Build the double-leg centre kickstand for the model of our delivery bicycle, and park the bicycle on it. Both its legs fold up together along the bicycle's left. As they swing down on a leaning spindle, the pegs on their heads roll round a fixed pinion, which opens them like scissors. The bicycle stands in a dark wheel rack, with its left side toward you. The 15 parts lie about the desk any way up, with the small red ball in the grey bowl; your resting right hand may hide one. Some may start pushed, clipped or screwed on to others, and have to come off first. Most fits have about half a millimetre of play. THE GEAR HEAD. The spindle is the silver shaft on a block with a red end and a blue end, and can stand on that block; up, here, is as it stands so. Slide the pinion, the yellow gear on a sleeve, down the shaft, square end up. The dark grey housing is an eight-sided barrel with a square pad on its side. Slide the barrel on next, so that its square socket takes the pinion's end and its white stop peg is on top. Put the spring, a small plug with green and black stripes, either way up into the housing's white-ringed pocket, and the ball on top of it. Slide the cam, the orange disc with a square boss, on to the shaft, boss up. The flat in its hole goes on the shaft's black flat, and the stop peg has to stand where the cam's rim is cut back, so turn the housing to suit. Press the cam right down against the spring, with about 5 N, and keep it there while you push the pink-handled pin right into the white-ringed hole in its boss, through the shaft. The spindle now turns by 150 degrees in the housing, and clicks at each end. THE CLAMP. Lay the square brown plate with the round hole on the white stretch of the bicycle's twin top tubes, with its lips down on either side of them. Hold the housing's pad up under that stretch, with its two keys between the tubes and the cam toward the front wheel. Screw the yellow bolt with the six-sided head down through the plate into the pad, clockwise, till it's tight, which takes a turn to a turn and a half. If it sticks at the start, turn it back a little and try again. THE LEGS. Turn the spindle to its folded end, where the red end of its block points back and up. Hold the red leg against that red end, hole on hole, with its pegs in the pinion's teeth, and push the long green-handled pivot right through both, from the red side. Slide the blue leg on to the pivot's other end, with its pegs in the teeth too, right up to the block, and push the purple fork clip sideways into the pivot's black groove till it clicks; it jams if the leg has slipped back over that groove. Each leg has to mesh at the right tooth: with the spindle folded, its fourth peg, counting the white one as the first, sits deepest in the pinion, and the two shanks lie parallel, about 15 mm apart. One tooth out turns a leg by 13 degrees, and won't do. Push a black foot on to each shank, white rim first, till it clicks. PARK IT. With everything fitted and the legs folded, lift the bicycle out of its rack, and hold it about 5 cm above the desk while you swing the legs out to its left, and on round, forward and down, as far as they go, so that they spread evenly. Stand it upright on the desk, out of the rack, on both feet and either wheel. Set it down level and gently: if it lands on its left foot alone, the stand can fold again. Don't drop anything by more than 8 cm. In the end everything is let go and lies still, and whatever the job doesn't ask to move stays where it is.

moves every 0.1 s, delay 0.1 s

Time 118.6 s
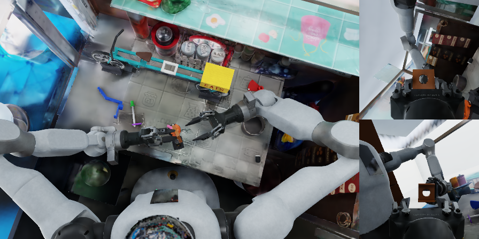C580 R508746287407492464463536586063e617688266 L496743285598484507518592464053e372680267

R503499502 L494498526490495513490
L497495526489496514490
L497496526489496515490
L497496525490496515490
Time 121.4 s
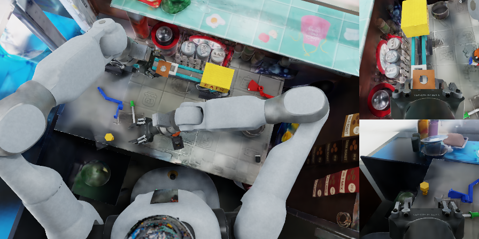C580 R448771287423563491493505600052e585683294 L485743346547588506474521406053e414629269

R481510501503500494500 L500499506498499502490
R478507499504499495500 L501500505
R483506499503499496500 L502500503499499501490e494508505
R487506500502500496500 L501500502499499502490e491510506
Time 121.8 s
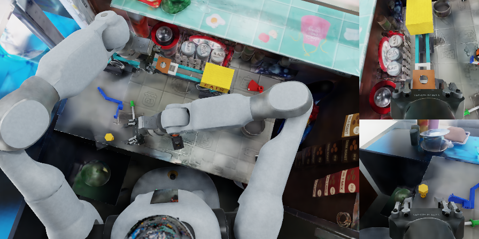C580 R441774287428569494492501600052e576685298 L485743349544590505475518405053e415631272

R490504500501500497500 L502499501
R492503499501500498500 L503499501
R492503500501500498500
R492503499501500498500 Le492507503
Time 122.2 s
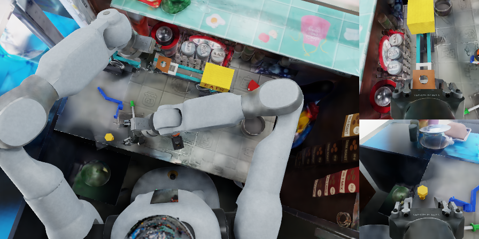C580 R437775288431572495492499600052e570684300 L485743349543590505475517405053e412633273

R492503500501500498500 Le490508503
R492504500501500498500 L501500499
R494503500
R497501499
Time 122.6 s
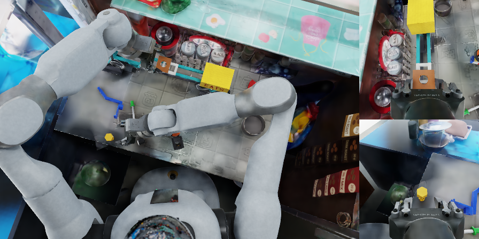C580 R434777288433574496492498600052e566684302 L485743349543590505475517405053e410635273

Re496495501
Re496495501
hold
hold
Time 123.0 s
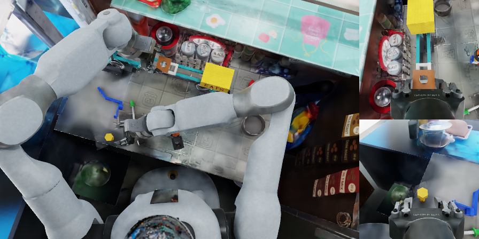C580 R434777287433574496492498600052e564684302 L485743349543590505475517405053e410635273

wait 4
R494507500 L505502498
R488514499 L510505497
R484520497500499499492 L514508495499501499490
R483520498500499499492 L514509495e498510507
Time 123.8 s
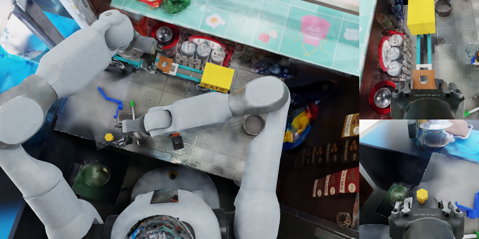C580 R431780287433574496492498600051e561686303 L487744349543590505475517405053e410636274

R487514499500500500495 L509506497e495510506
R493509500e496516500 L506505500
R495507499e499515500 L502507501
R497503499500500500471 L501506502
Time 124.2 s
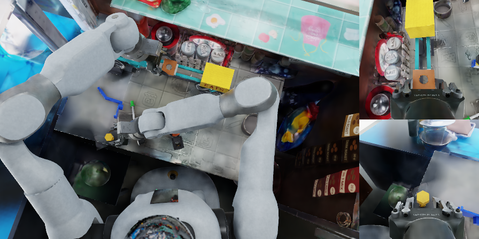C580 R426785287433574496492497600045e556690303 L490746348544590504475516405053e410639276

R499501500500500500471 L502502504
R499499500500500500479 L502502504497500501490e501511508
R499499500500500500487 L501503502494500502490e504515511
R499500499500500500487 L502502502492500502490
